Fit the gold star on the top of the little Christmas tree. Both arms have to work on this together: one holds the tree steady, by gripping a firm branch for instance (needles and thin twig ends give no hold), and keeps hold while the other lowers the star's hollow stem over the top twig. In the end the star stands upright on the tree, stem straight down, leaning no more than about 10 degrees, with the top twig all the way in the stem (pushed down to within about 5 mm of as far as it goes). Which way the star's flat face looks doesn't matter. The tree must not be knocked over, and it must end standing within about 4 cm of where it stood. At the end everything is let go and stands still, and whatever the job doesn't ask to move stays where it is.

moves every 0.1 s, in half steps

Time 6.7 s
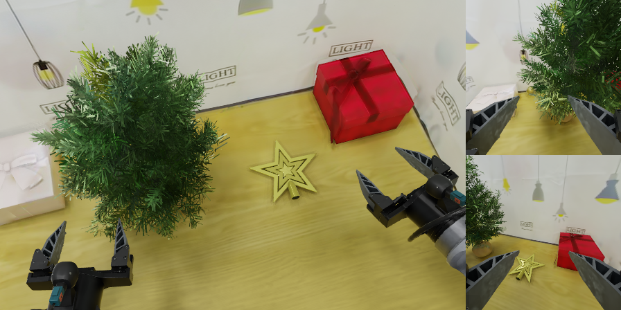C563 R562662327452526584587499550082e612626200 L447661300495526596600500506083e445635160

R491514504490502500500 L501516476502510500500
R482528511478504500500 L502532449502520498500
R473526513478502500500 L494550438498522500500
R468528516474504499500 L497560454500528502500
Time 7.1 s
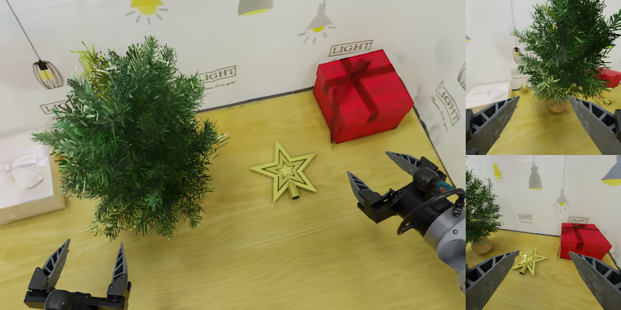C563 R559668329455539580588507546082e613628205 L448667292510523597600498491083e442628156

R464538517468506498500 L500572471502532502500
R473516515484502499500 L496550487500518502500
R474512515486500499500 L498546510500516500500
R475528513476504497500 L511554527504524499500
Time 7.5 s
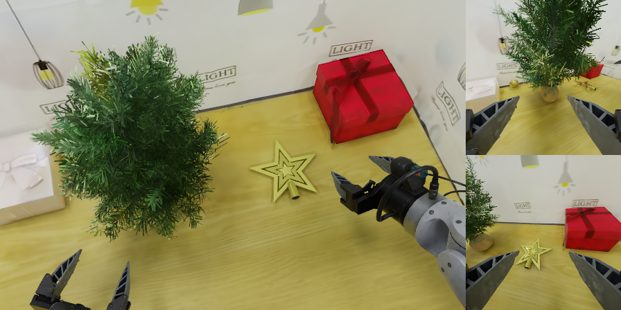C563 R554674331458551575590513542082e613632211 L449676290524522595597498476083e436628158

R476522516480504496500 L503556527504522501500
R474520517481502494500 L505550534504520501500
R474526515477504493500 L508552542504520501500
R474518517481504494500 L506546540504518501500
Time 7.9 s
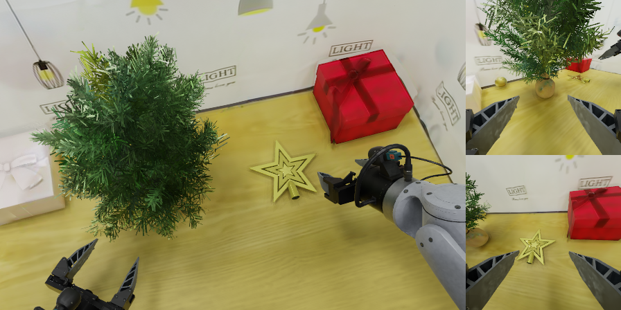C563 R549681333463567564592515537082e610639222 L451689297540519590591499460083e431637172

R472520517479504492500 L509542545504516501500
R468526518475504491500e473530574 L516544552502516500500
R470514518483502494500e489514565 L514530542502510498500
R476516518480502488500 L519520547502506498500
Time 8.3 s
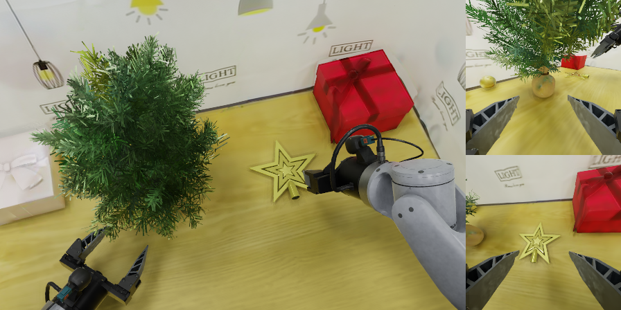C563 R544685335468577555593516532082e605645233 L453696305547518586588500452083e430644182

R470526516473504482500 L527522557502506500500
R476510518486500489500e510480582 L520510541
R482506521488500487500e501482576 L521506539
R485520513479502483500 L526510544
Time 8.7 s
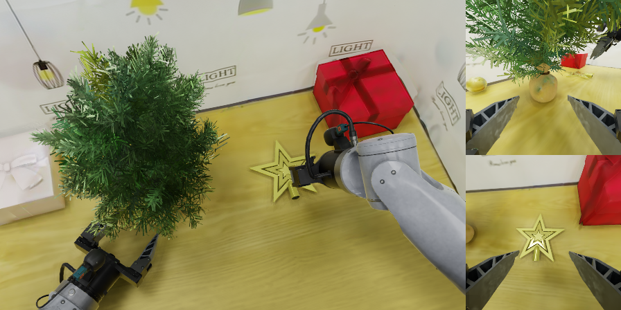C563 R540691336479589540596511527082e604643250 L458699314550518585586500449083e432649191

R478512516484500489500 L525504540
R474510517484502489500e474490570 L510500520
R475516513480502486500e473484574 L501500506
R478510518484500487500
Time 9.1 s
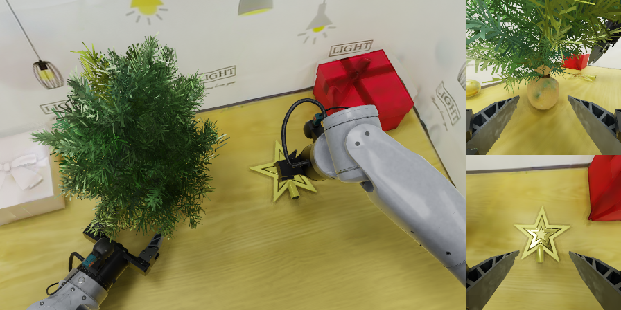C563 R536694337486595528597506525082e598642262 L461699318550517585586500449083e434651195

R487502516493500493500
R486504509493500494500e494478540
R487510504491502494500e497472544
R495506513491502492500
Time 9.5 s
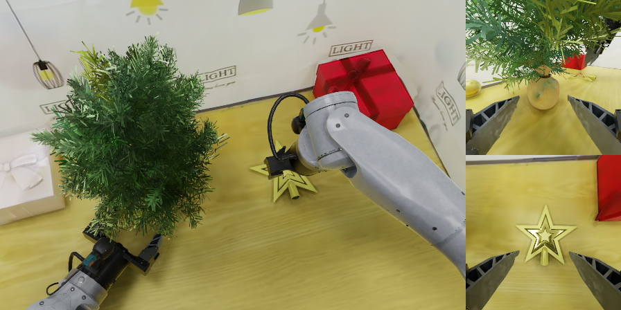C563 R532696338492598520597503524082e595639271 L460699318550517585586500449083e434651195

R496506511491500492500
R488506508491500492500
R485508505491500494500e488472540
R489504506e501464537
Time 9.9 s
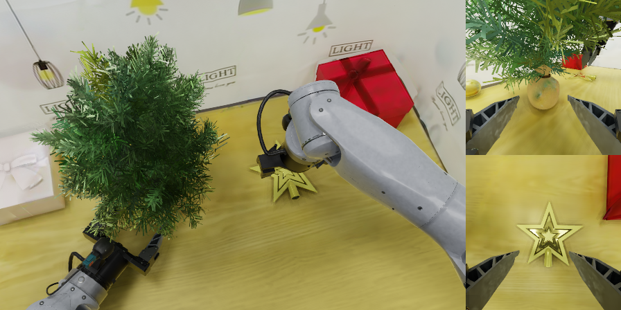C563 R529698339495599513597501524082e591636277 L460699318550517585586500449083e434651195

R506498511
R507498506
hold
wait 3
R504526503 L509510514
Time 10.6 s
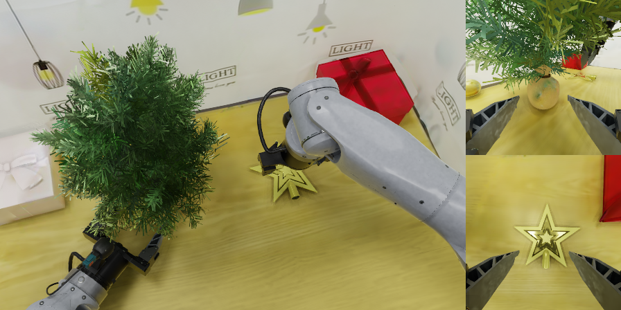C563 R530699340496599514597500524082e592634279 L461700318550518585586500449083e434651195

R505546505500502500500 L515518526
R504540499 L514510521
R498532498e503484515 L512504521
R498532502e504476521 L513504525
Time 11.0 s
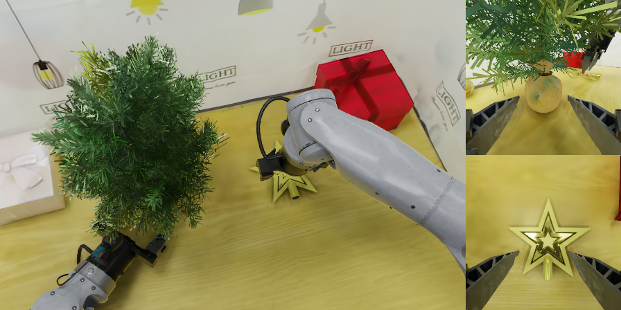C563 R530706340495599513597502523082e591634279 L463702323550518585586500449083e436653199

R511518508 L511502518
R507510507 L509500516
R501512504 L509500516
R500516502e499486514 L511498518
